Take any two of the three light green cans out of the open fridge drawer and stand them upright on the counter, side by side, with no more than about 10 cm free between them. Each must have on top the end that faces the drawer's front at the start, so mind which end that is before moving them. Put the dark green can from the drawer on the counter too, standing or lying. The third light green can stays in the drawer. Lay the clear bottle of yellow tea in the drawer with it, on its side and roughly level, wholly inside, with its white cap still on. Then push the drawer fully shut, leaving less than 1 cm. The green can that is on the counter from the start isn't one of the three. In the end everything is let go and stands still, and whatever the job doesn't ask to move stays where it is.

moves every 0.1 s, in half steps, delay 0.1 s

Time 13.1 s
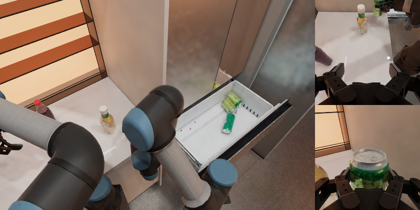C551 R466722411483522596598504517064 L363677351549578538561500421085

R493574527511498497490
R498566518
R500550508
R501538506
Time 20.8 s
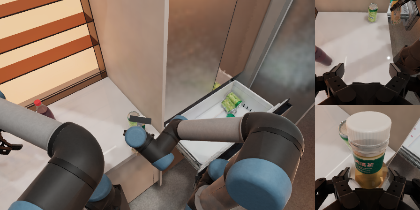C551 R478724381501585552598509484069 L363677351549578538561500421085

R648532469473544491490
R652532486474544487490
R651532496475544486490
R651532513477540484490
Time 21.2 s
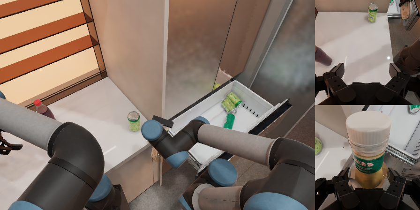C551 R504729377518592534591498458069 L363677351549578538561500421085

R649530522479538485490
R645530540481530485490
R642530551479528485490
R635530564480520489490
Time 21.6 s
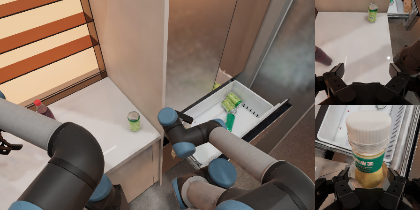C551 R531734382533593516578483440069 L363677351549578538561500421085

R631530571480518491490
R622534582480510497490
R616538588479510501490
R604548598479506511490
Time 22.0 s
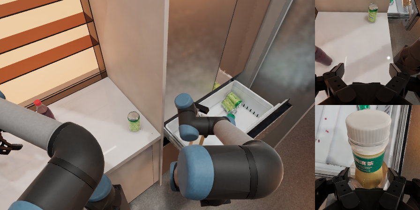C551 R554740395538593501571472435069 L363677351549578538561500421085

R594556602477506519490
R572580600473504533490
R557596596471506542490
R522620579470508554490
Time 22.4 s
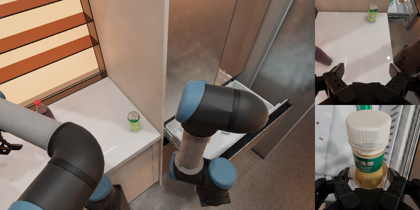C551 R569751413524596485572472437069 L363677351549578538561500421085

R498630565468510562490
R473640543470512565490
R465640533470512563490
R461634517477512552490
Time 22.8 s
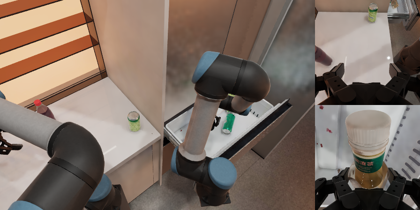C551 R568775424486593467576488436069 L363677351549578538561500421085

R464624514479510544490
R476608504487506526490
R487600503492502517490
R494582499
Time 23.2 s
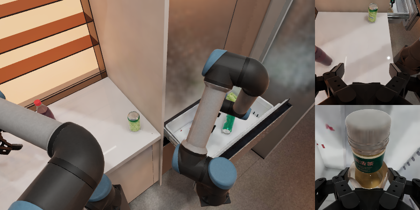C551 R563794427463583458574499433069 L363677351549578538561500421085

R498570500
R500550500
R500540498
R500526500
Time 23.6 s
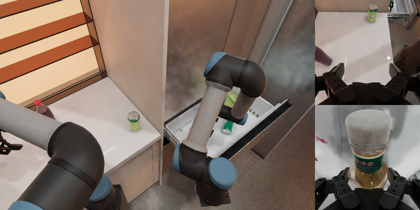C551 R562808426461582457574500433070 L363677351549578538561500421085

R500518498
R500510500
R500506498
hold
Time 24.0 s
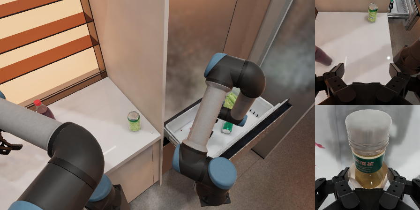C551 R562810426461582457574500433070 L363677351549578538561500421085

hold
hold
R500500500500500500516
R500500500500500500516
R502498500500500500516
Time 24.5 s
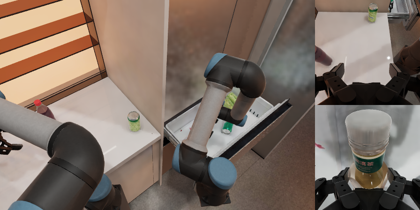C551 R562811426461582457574500433072 L363677351549578538561500421085

R502498500500500500510
R508480508
R515462516
R527430531
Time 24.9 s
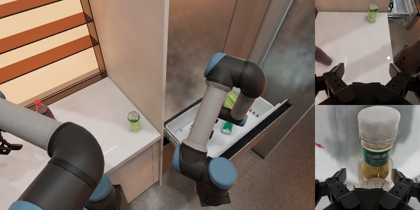C551 R563809427461582457574500433085 L363677351549578538561500421085

R534412537
R555408543495522486500
R569416538490544475500
R576444527482568465500
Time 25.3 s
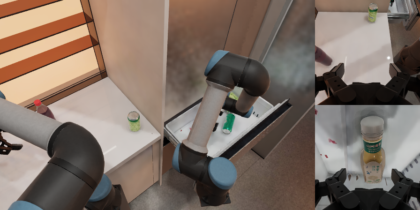C551 R570795433461582458569496428085 L363677351549578538561500421085

R572464518480572462500
R566486510480576462500
R563488511480576462500
R559494512482578465500
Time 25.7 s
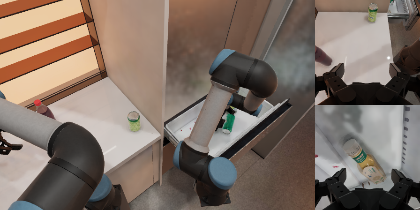C551 R582790436464586465528474408085 L363677351549578538561500421085

R559494512482578465500
R558496516484578465500
R556494516484578465500
R554492522485580468500
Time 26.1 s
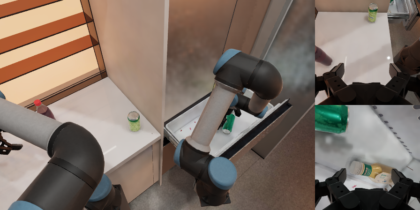C551 R592789438467590472475463410085 L363677351549578538561500421085

R553490526485580468500
R553488534487580468500
R553486536487580468500
R552484538491580469500
